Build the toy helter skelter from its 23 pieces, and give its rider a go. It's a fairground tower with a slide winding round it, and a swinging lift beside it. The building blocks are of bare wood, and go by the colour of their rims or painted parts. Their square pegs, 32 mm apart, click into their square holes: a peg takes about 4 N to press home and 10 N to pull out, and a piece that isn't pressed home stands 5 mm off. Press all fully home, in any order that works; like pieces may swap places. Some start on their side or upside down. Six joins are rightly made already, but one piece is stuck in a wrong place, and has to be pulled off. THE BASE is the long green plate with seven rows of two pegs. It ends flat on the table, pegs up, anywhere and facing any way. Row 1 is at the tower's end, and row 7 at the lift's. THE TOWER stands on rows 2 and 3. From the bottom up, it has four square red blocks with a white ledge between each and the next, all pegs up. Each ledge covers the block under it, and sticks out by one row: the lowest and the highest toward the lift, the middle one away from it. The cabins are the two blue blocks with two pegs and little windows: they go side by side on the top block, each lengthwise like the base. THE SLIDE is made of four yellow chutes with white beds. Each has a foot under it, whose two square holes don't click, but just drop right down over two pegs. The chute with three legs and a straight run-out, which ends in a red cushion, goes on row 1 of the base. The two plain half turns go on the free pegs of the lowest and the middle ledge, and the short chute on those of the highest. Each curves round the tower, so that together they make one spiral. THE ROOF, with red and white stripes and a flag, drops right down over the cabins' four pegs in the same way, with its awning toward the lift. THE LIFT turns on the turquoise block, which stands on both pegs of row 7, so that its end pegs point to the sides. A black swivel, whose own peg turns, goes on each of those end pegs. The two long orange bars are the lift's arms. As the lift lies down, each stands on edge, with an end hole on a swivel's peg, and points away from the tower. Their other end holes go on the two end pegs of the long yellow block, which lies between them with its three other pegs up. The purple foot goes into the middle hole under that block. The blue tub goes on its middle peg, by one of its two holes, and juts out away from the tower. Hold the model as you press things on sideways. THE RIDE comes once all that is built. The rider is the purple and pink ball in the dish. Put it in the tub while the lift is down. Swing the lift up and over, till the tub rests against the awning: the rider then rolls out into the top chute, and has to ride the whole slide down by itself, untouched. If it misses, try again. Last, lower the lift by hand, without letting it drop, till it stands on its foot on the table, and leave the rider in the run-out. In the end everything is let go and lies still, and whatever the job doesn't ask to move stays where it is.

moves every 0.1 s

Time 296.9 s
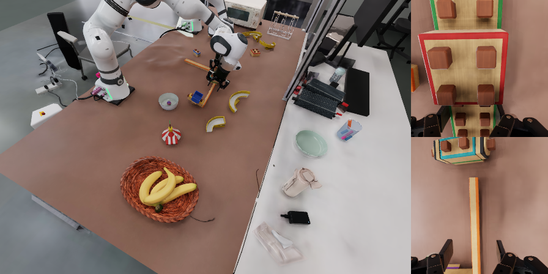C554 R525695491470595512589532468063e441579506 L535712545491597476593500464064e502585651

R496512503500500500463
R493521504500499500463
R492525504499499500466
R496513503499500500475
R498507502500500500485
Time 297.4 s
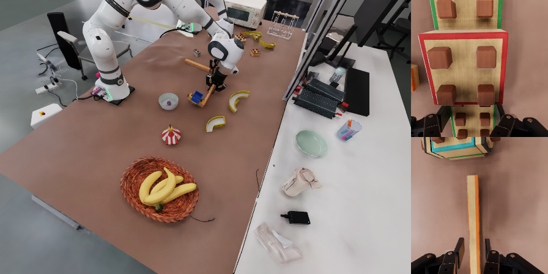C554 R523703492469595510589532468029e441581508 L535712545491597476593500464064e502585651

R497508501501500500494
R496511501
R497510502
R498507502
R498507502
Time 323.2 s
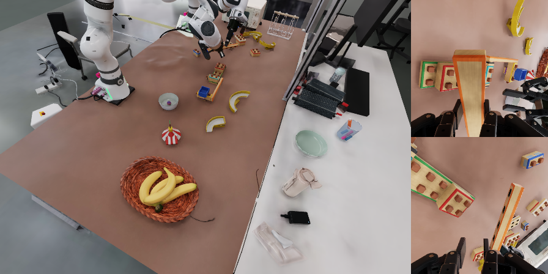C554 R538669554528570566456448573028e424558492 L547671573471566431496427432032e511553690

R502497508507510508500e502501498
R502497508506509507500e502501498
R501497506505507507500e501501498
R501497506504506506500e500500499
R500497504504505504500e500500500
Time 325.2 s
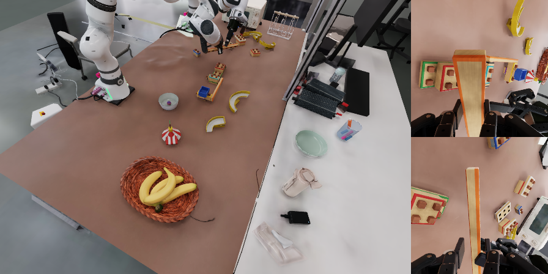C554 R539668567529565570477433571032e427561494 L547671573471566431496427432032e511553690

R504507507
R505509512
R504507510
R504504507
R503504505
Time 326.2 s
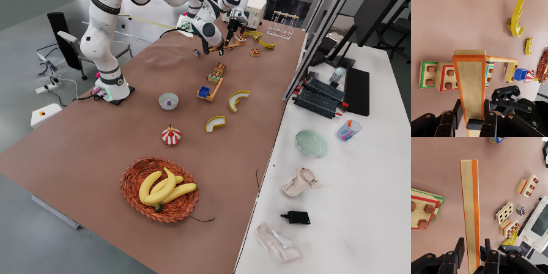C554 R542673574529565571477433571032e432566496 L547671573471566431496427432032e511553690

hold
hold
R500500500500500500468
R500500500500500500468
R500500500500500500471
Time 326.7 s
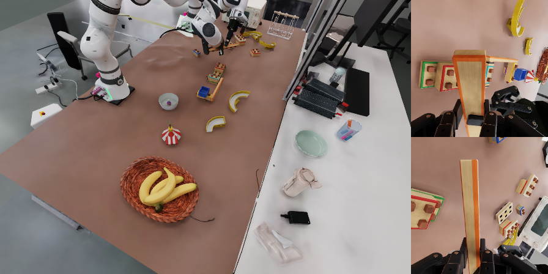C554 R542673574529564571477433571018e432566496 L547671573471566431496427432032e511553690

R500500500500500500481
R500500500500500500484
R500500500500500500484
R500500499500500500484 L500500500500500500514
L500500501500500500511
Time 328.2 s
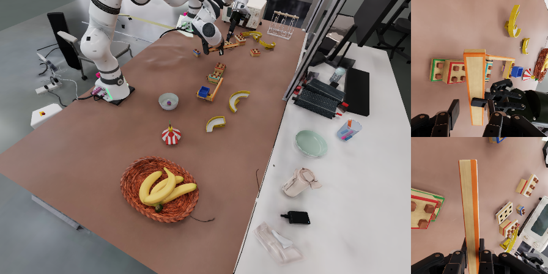C554 R542673573529565571477433571016e432566496 L550662583471566431496427432043e506549699

hold
hold
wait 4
R497502496498498499490e498498500
R489508484491492495490e493494501
R479515467483485492490e486487502
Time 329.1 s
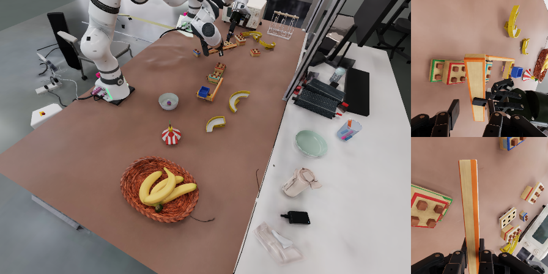C554 R539675569527569567467441574016e430564496 L550662582471566431496427432043e507549698

R470518452477479490490e478482502
R463517440473475489490e472479501
R456515431472472489490e468477499
R451513428473471491490e465477496
R450510430476471494490e466479494
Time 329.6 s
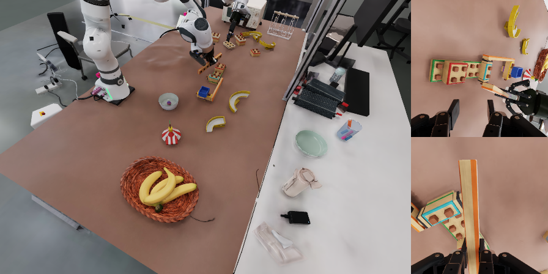C554 R521683539518588543427483566016e417554495 L550662582471566431496427432043e507549698

R451508437480473497490e468483492
R456505449485477499490e472486492
R465504464489482499490e478490493
R479502480494490500490e487494496
R493501493497497500490e496498499
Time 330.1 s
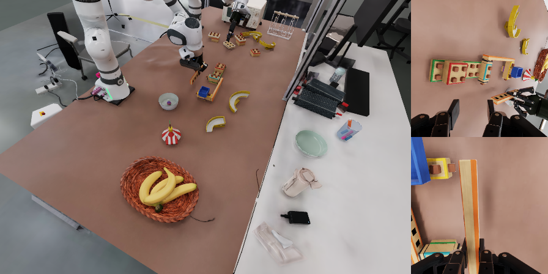C554 R501686515509596525407499536016e404548491 L550662582471566431496427432043e507549698

hold
R502500500
hold
hold
hold
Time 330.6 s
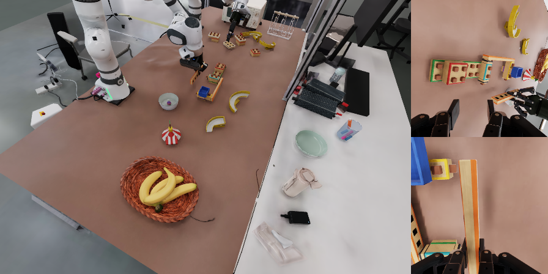C554 R501686515509597524407500536016e404548491 L550662582471566431496427432043e507549698

L501501498500501499500e501501499
L501502493499503497500e503502495
L502503484498507493500e507505489
L503505475496511489500e510508484
L504506468495513487500e513512479
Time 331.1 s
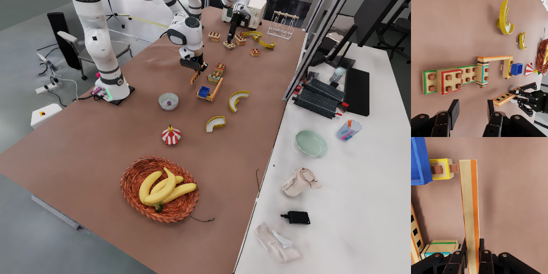C554 R501686515509597524407500536016e404548491 L551663574471567431478425437043e510551693

L503509463494516485500e515515475
L502511458493518482500e514518472
L501513454493519480500e513522468
L499517452492520479500e512525466
L497518451492522478500e510528465
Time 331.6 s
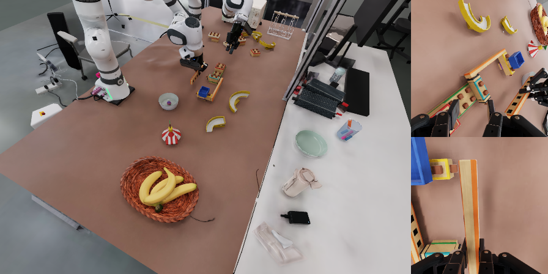C554 R501686515509597524407500536016e404548491 L551669554471568433437433459043e516560679

L496520451491522478500e508531465
L494521451491522478500e505532466
L491522453491521478500e502534467
L490523457492520478500e499534470
L489522461492519479500e497533473
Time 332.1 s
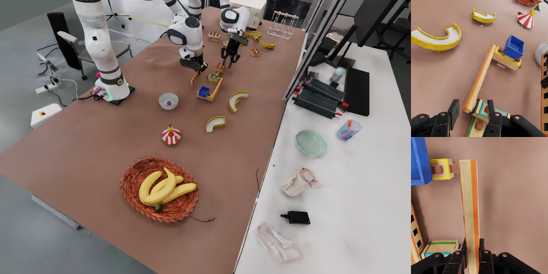C554 R501686515509597524407500536016e404548491 L546683528473570434405468505043e518579661

L488521465492518481500e496532476
L489519469493517483500e496530479
L490517474494514486500e495527483
L492513479496511489500e495522487
L494509486497508491500e496515491
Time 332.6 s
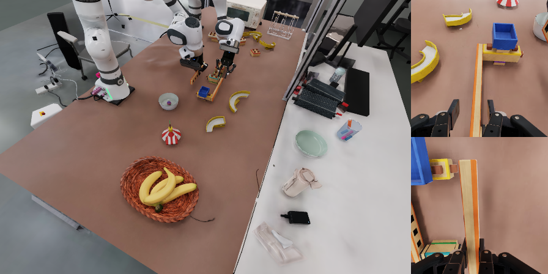C554 R501686515509597524407500536016e404548491 L540692515474571434405495532043e515592652

L498504492498504495500e499508496
L500500498e500502499
hold
L501498500
hold
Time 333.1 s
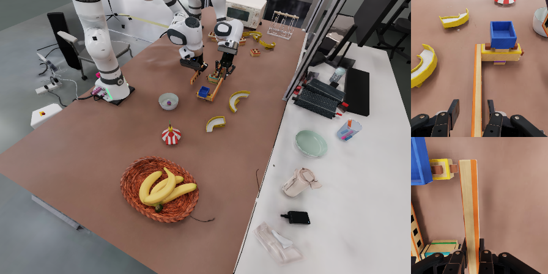C554 R501686515509597524407500536016e404548491 L539693513475571434406500535043e515594650

L501498500
hold
hold
R501515500
R502530500
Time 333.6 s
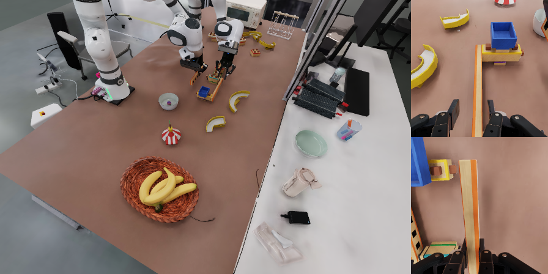C554 R501689514509597524407500536016e406549492 L539693513475571434406500535043e515594651

R503528500
R504524501
R503518501
R502525499
R502516500
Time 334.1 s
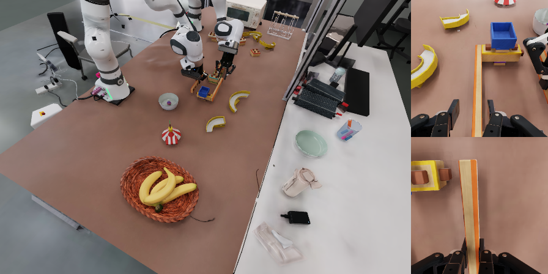C554 R502703514508597523407500536016e417555496 L539693513475570434406500535043e515594651

R503509502
R501507501
R500512500
R501511500
R502507501
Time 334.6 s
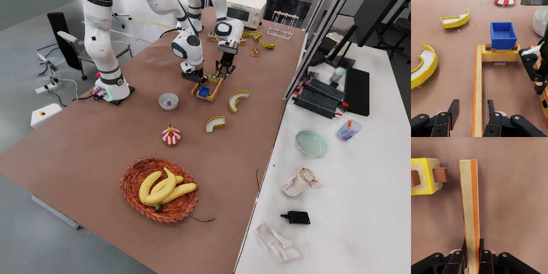C554 R503708514509597523407500536016e421557497 L539693513475571434406500535043e515594651

R501506501
R501507500
R501508501
R501506501
R501503501
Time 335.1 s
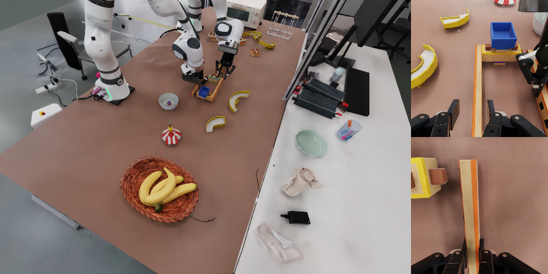C554 R503710514509597524407500536016e423559497 L539693513475571434406500535043e515595650

R500502501
R500502501
R500502501
R500502501
R500502501
R500502501
R500502501
R500497499 L494508490
R499492498 L488517480
R498489496500499500490 L488523475
R496488497 L493520479
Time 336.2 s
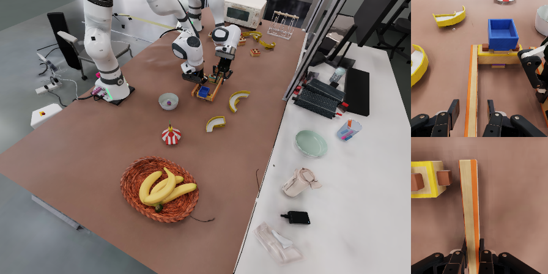C554 R503708513509597524406500535016e422558496 L535699507475571434406499535043e513602647

R496492498 L497512484
R498496500 L498505491
R498498500 L498507492
L498507493
L498508491
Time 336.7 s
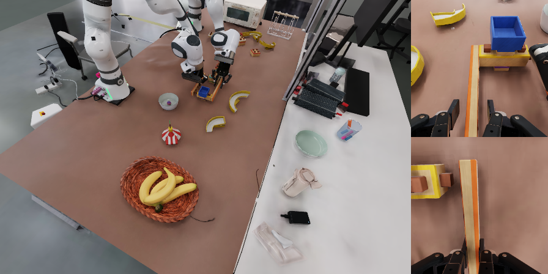C554 R503706512509597523406500535016e420556496 L534703502475570434406500535043e511611644

R499499501 L498508492
L498506493
L498505494
L498505494
L498505495
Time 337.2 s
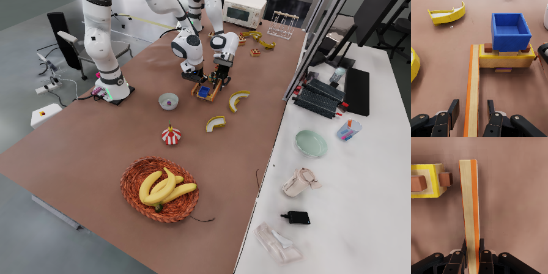C554 R503706512509597524406500535016e420556496 L533706499475570434406500535043e510616643

L499503496
L499501498
hold
hold
hold
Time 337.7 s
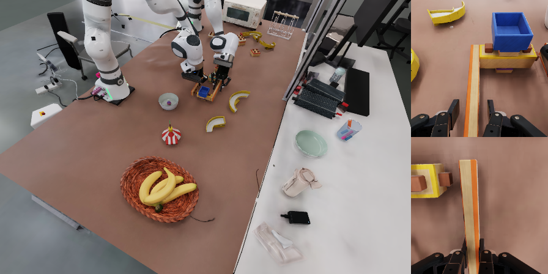C554 R503706512509597524406500535016e420556496 L533707499475570434406500535043e510618643

L499501500501500499460
L500500500501500500460
L500500500500500500460
L501500500500500500471
L500500500500500500481
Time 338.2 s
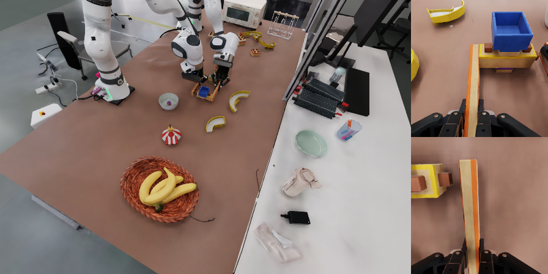C554 R503706512509597524406500535016e420556496 L533707499475571434406500535017e510618643

L499500500500500500483
L499500500500500500483
R503500500 L499500500500500500483
R506501500501499500490
R506501500
R504502500
R503501500
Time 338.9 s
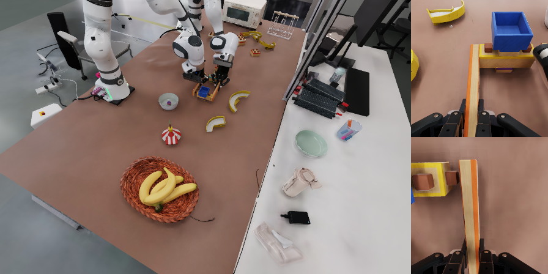C554 R504706512508597525406499534016e421557495 L533707499475571434406500535017e510618643

R503501501
R504501499
R504502498
R505502498
R506501499
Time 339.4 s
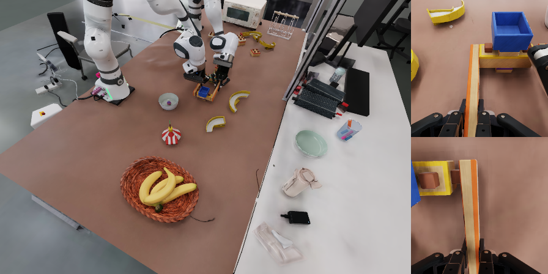C554 R506706512508597525406499534016e422557495 L533707499475571434406500535017e510618643

R507501498
R509500497
R508500497
R506500498
R503500499
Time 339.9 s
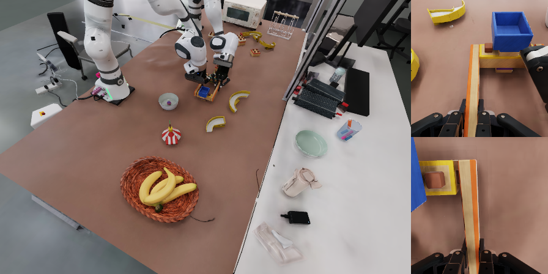C554 R507706512508597525406499534016e422558495 L533707499475571434406500535017e510618643

R503500499
R503500499
R503500499
R503500499
R503500499
R503500499
R503500499
R506499497 L495501501
R510498495 L489502502
R513497493 L485502503
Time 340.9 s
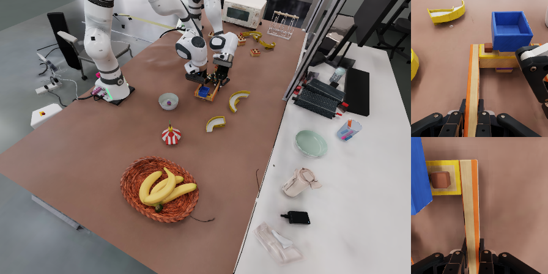C554 R508706511507597525406498533016e423558495 L532707499476571434406501534017e510617643

R515497492 L482503503
R516497491 L482503502
R516497491498502497490 L482503501
R516497491498502497490 L482502501501502502490
R516497491498502497490 L482502501501502502490
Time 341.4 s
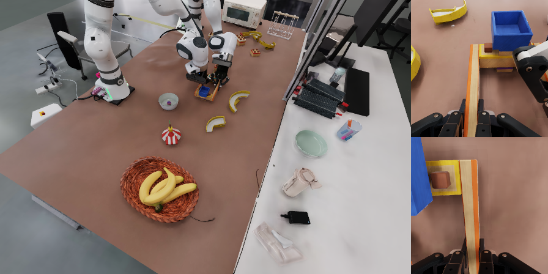C554 R508706512505597526405496532016e423559495 L533707500478571433406502533017e509616643

R513497492498502497490 L485502500501502502490
R511498493498502497490 L488502499501503502490
R509498495498502497490 L491501498501503502490
R507499496499502497490 L494501498501502502490
R504499497499502497490 L497500497
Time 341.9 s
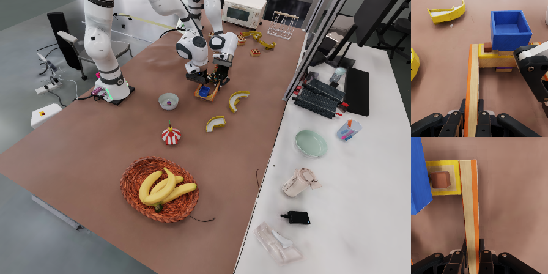C554 R508706511506597525406498533016e423559495 L533707500476571434406501535017e509616643

R502500498 L499500497
R501500499 L500500497
hold
hold
hold
hold
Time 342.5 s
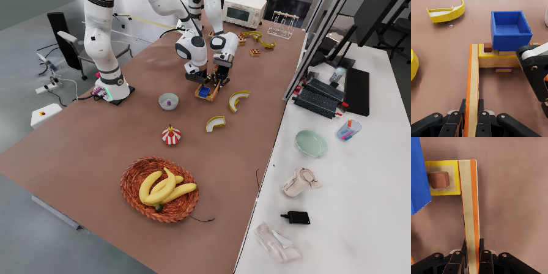C554 R508706511508597524406499534016e423558495 L533707499475571434406500535017e510618643

hold
hold
R501499500500500500514 L500500499499500501540
R501499500500500500511 L500500500499500500540
R500499500500500500511 L500500500499500500540
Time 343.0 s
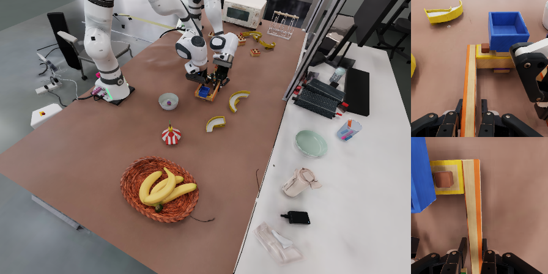C554 R509706511509597524406500534026e422558495 L532707499474571434407499536031e510616643

R497501501 L504499500500499499540
R498480495 L509483515500499500540
R502457489 L514467531500500500536
R510454485500502502500 L514467541501500501527
R517470485499503502500 L510481539503500501517
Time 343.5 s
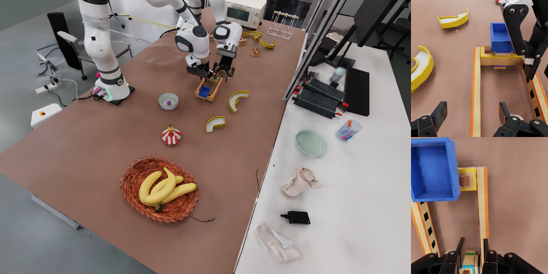C554 R512691506509597524407500536028e415553492 L537696510475571435406498534078e513599648

R525487487497503503500 L508494533504500501508
R516492494498502502500 L504495519
R517491492499502502500 L507493522504499501500
R521493489499504502500 L509500529507498502500
R530491486498504502500 L511500538509497503500
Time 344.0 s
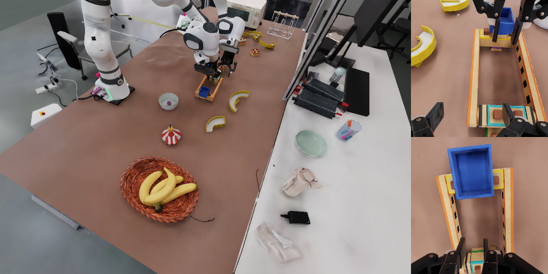C554 R524686501508598521409499541028e419555492 L541694524474576440405492532082e514588654

R519494492499502502500 L507496524506499502500
R516498493499502502500 L506499524506499501500
R519500491498503502500 L508503529508498502500
R527499487497504502500 L511502539509497503500
R516500492499503502500 L507498524506499502500
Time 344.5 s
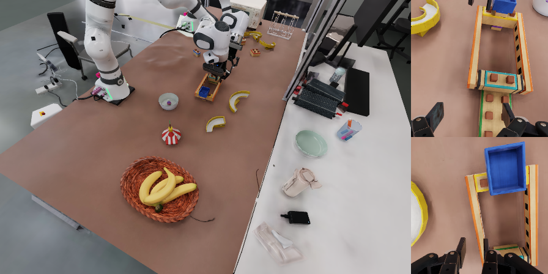C554 R534684497507598517411498546028e425560493 L545694537472581448405484527082e514580658

R512500494499502502500 L506501523506499501500
R515500493499503502500 L507503527508497502500
R522501490498504502500 L512501538509497502500
R514502493499503501500 L507498524506499501500
R510501495498502501500 L505500523506499501500
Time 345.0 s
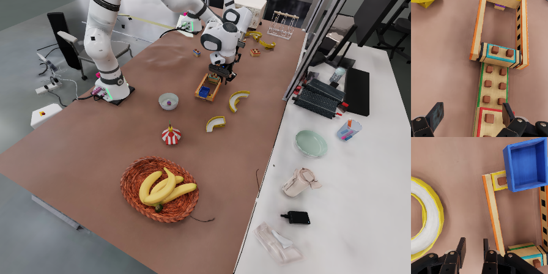C554 R542685493505599515414497550028e431565494 L549694551471586457405478522082e514574663

R511499495498503502500 L507503528508497502500
R517500492498504502500 L512501538509497502500
R512502495499503502500 L508498524505499501500
R509501495499503501500 L505500522506498501500
R510499495498503501500 L507503528508497501500
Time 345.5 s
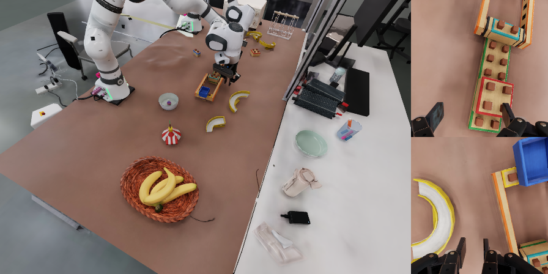C554 R549684490505599512417497556028e436569494 L553695565469589468405472513082e514571666

R513500493497504502500 L512501538509497502500
R508502496498502502500 L507498524505499501500
R508501497499502501500 L506500523506499501500
R508500496499504501500 L507502528508497501500
R511500495498504502500 L512501538510497501500
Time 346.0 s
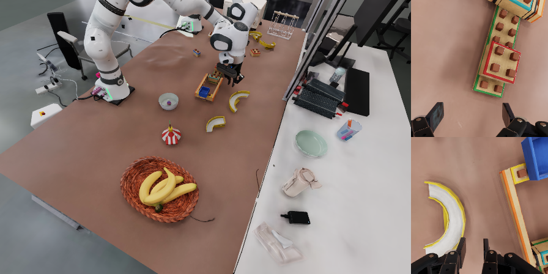C554 R554684488503600509420497561028e439573495 L558696580467592479406468504082e514568669

R507501497498502502500 L507498524505499501500
R506501497498503501500 L505500521505498501500
R506501496498504501500 L507502528507497501500
R509502495498504501500 L512501538510497501500
R506502497 L507498523506499500500
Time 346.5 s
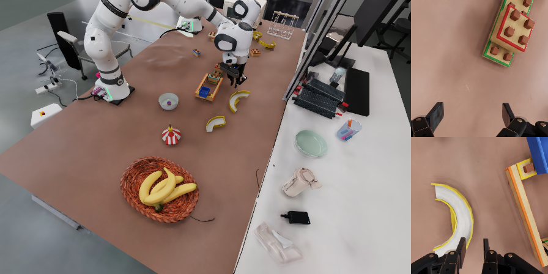C554 R558685486502600505424498565028e442578495 L562695595466593489406465496082e515565672

R505501497498502501500 L506500521506499500500
R505501497498504502500 L507502528508497500500
R507502497498504502500 L511501536510497501500
R504506498497504502500 L510498534510497501500
R501508498497505501500 L509500533511496501500
